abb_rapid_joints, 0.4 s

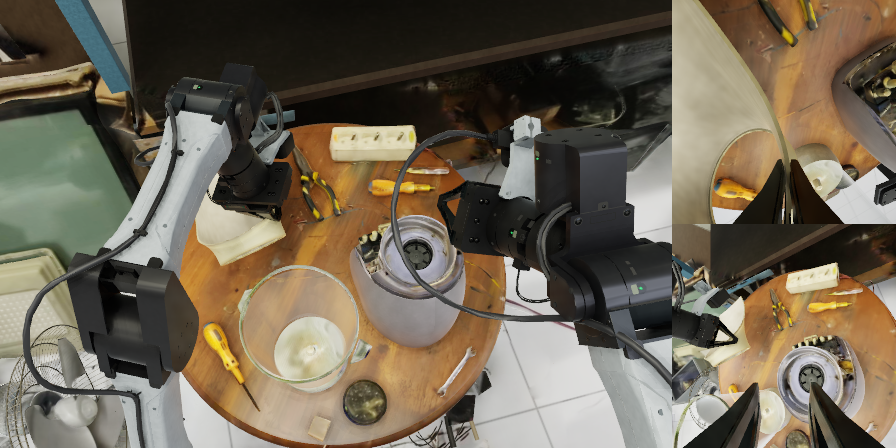R joints 11 70 86 -61 -15 21, 304 -127 336, 62 38 -68, 9 -90 -42, 35. L joints -11 121 116 -85 14 0, 386 111 155, -6 -24 -97, -19 -95 25, 6. Camera 19 -4 875, 44 3 -90, 1 -100 -2
T_ROB_R: MoveAbsJ [11.2,70.4,86.1,-60.7,-14.6,20.9], vmax, fine, tool0;
T_ROB_R: g_MoveTo 34.5;
T_ROB_L: MoveAbsJ [-11.2,121.3,115.5,-85.4,14.3,0.1], vmax, fine, tool0;
T_ROB_L: g_MoveTo 5.6;

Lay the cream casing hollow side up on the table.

T_ROB_R: MoveAbsJ [14.0,76.6,88.3,-68.1,-6.3,9.8], vmax, fine, tool0;
T_ROB_R: g_MoveTo 34.9;
T_ROB_L: MoveAbsJ [-14.4,119.1,103.7,-84.8,7.6,2.3], vmax, fine, tool0;
T_ROB_L: g_MoveTo 0.0;
